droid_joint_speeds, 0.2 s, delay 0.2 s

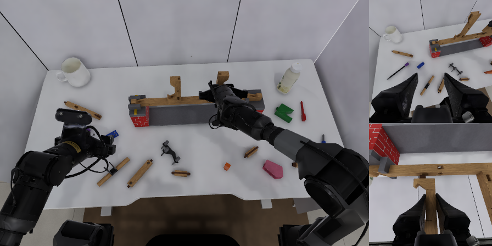R joints 41 107 -75 -60 33 -100, 440 -74 192, 78 5 -63, -5 100 1, 20. L joints -11 49 -45 2 50 -2, 237 267 252, 61 -9 -79, -15 -99 0, 59. Camera -5 23 834, 44 2 -90, 1 -100 -2

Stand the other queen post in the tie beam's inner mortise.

[0.00, 0.03, 0.03, -0.09, -0.03, 0.11, 1.00, 0.00, 0.00, 0.00, 0.00, 0.00, 0.00, 0.40]
